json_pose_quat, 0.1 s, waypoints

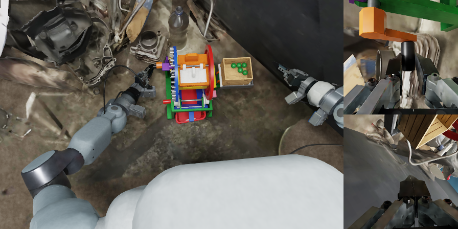R 449 -338 303, 76 50 -40, -22 79 57, 0. L 558 90 95, 79 -52 -32, -37 0 -93, 16. Camera 104 48 1194, 22 -2 -98, -9 -100 0
{"right": {"position": [0.449, -0.338, 0.303], "rotation": [0.443, 0.036, 0.837, 0.320], "gripper": 0.000}, "left": {"position": [0.558, 0.090, 0.095], "rotation": [0.221, -0.457, 0.671, -0.541], "gripper": 0.016}}

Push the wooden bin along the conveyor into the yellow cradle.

{"right": {"position": [0.448, -0.334, 0.268], "rotation": [0.478, -0.048, 0.799, 0.361]}, "left": {"position": [0.557, 0.090, 0.095], "rotation": [0.225, -0.455, 0.669, -0.543], "gripper": 0.000}}
